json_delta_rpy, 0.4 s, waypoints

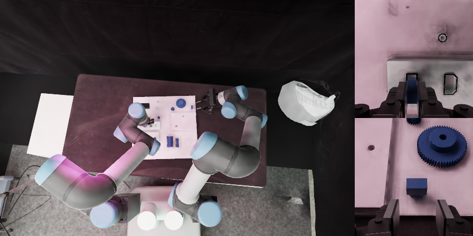R 587 -235 53, -2 71 -70, 100 2 0, 31. L 475 91 50, 0 0 -100, 2 -100 0, 8. Camera 140 -86 1445, 26 -1 -97, -1 -100 1

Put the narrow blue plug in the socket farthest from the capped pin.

{"right": {"position": {"x": -0.2, "y": -0.1, "z": 0.2}, "rotation": {"roll": 0.0, "pitch": -0.3, "yaw": 0.3}}, "left": {"position": {"x": -0.4, "y": 0.8, "z": -6.1}, "rotation": {"roll": 0.1, "pitch": 0.1, "yaw": -0.1}, "grip": 0.00}}
